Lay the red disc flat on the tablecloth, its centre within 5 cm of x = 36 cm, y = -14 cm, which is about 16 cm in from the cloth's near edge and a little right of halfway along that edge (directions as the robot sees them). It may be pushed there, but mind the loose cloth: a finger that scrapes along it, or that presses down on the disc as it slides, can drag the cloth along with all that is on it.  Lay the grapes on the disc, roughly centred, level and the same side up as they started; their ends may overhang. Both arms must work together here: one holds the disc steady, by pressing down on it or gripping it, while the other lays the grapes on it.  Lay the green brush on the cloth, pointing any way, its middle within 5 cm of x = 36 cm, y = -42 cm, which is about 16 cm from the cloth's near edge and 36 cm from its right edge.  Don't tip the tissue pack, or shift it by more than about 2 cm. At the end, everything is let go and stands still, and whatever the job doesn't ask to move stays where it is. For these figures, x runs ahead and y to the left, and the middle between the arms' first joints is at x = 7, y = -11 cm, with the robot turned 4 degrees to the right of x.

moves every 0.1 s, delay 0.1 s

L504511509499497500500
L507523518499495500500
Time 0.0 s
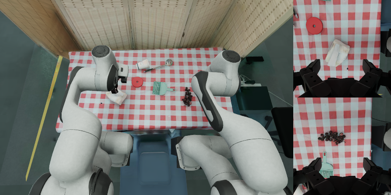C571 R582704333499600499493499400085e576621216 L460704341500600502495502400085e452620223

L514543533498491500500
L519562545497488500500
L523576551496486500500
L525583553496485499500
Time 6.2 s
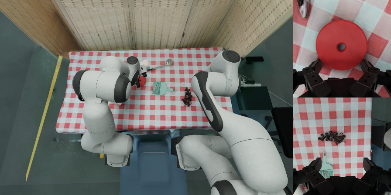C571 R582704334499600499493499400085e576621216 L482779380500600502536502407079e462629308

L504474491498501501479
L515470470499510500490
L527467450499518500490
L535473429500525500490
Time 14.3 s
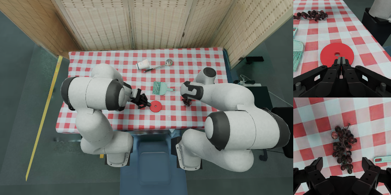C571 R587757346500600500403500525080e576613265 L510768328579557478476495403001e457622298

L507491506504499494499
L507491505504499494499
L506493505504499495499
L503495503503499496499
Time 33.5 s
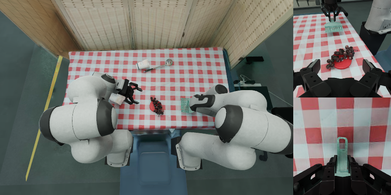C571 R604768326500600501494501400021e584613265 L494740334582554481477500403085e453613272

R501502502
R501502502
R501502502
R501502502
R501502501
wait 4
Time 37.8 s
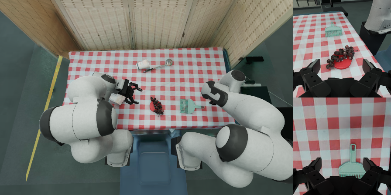C571 R615746336500600500493500400085e581612249 L494740334582554481477500403085e453613272

R503492495
R502493498
R500496499
hold
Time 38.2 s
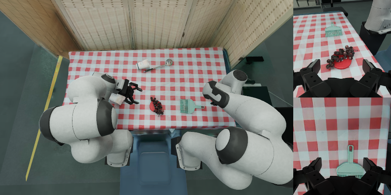C571 R616744334500600500494500400085e581612247 L494740334582554481477500403085e453613272

R499502499
R499503499
R499503499
R499503499
R499503500
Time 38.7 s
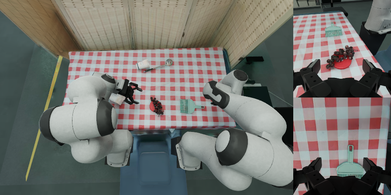C571 R616743334500600500494500400085e580612246 L494740334582554481477500403085e453613272

R499502500
hold
hold
R500501502
R500501502
R500501502
R500501502
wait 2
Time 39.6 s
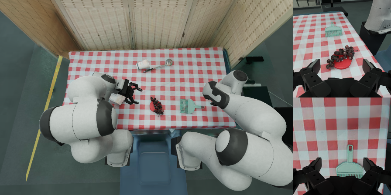C571 R616744334500600500494500400085e580612246 L494740334582554481477500403085e453613272

hold
hold
hold
hold
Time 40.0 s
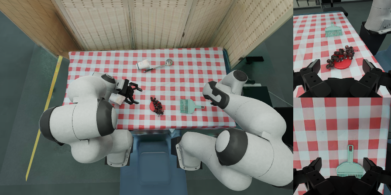C571 R616743334500600500494500400085e580612246 L494740334582554481477500403085e453613272

hold
hold
hold
hold
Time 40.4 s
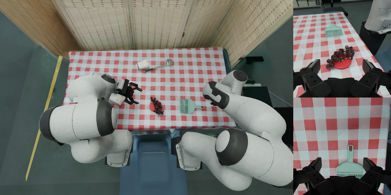C571 R616744334500600500494500400085e580612246 L494740334582554481477500403085e453613272

hold
hold
hold
hold
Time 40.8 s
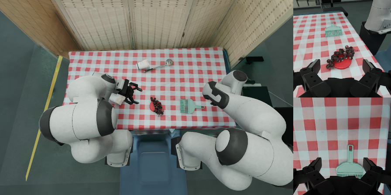C571 R616744334500600500494500400085e580612246 L494740334582554481477500403085e453613272

done
